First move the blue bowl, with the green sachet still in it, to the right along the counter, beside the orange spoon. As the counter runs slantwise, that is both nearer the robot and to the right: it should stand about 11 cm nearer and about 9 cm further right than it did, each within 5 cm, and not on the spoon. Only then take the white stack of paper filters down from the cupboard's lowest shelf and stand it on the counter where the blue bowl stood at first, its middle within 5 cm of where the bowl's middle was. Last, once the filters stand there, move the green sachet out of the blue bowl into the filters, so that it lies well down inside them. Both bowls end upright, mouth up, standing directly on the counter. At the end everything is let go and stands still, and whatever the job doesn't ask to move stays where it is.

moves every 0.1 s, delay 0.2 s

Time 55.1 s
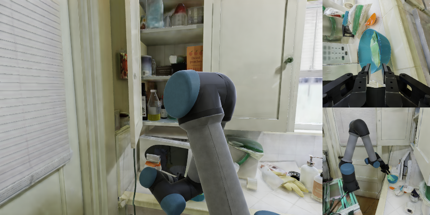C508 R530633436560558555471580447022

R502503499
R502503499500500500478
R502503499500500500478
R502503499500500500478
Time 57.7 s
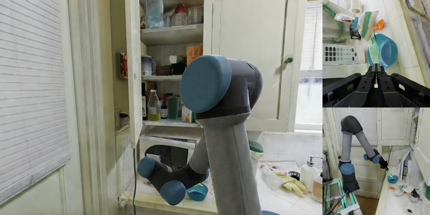C508 R528621432560558555471580447001

R489503501503484500499
R485505501505478500499
R482505502506475500499
R479506502507470500499
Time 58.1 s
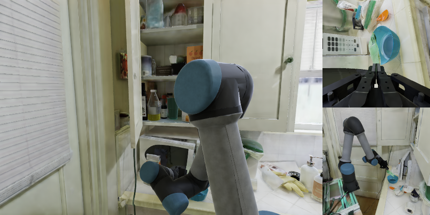C508 R524621433548555568481583447001

R477506503507467500499
R477506502507467500499
R478506502507469500499
R482507502506474500499
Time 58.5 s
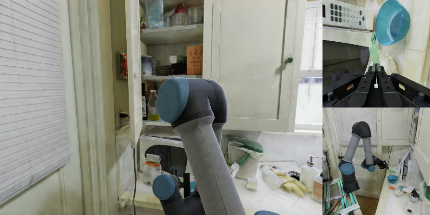C508 R516622434520548585498587451001

R485509503505477500499
R493518507502486500499
R498525510501492500499
R502527510
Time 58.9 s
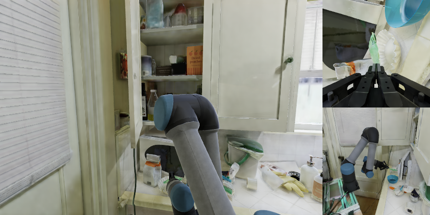C508 R510624436491541591512591460001

R502523508
R502514504
R502506502
hold
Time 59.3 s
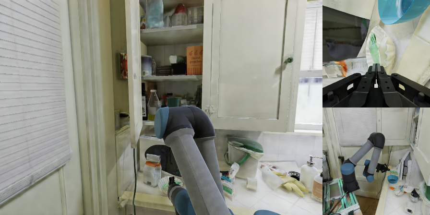C508 R510633439487541590514591461001

hold
hold
hold
R500501499500500500516
R500501498500500500516
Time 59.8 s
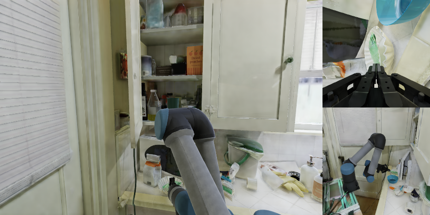C508 R510633439487541590514591461001

R501496492500500500516
R502491486499500500506
R503478480494502500525
R503468478489505501525
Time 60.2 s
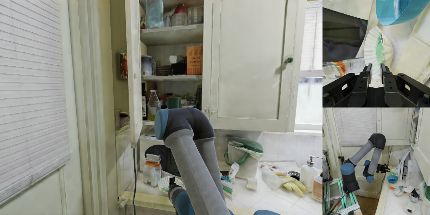C508 R510632437487541590514591461017

R503460480484507502540
R502460483483508502540
R501466488486507501540
R501474491490505501534
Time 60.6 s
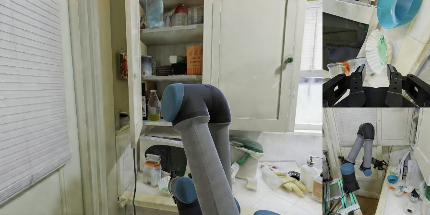C508 R512622430492555583510584446046

R500487496496502501522
R499493499499501501511
R499499501
hold
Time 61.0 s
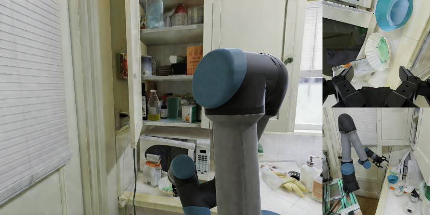C508 R512614427496564577506577436085

hold
hold
hold
hold
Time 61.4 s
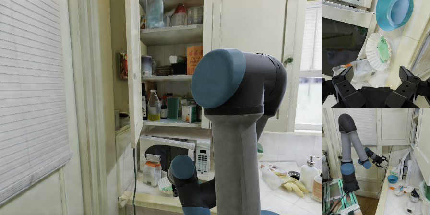C508 R512614428496564577506577436085

hold
hold
hold
hold
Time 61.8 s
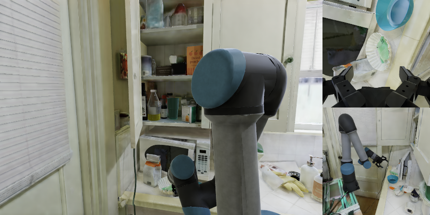C508 R512614428496564577506577436085

hold
hold
hold
hold
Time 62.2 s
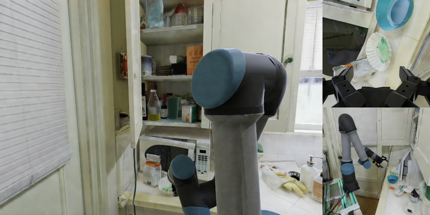C508 R512614428496564577506577436085

hold
hold
hold
hold
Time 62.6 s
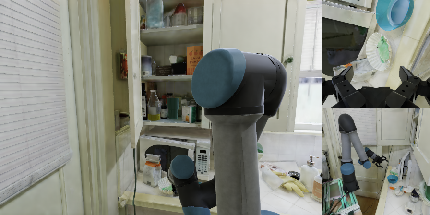C508 R512614428496564577506577436085

done
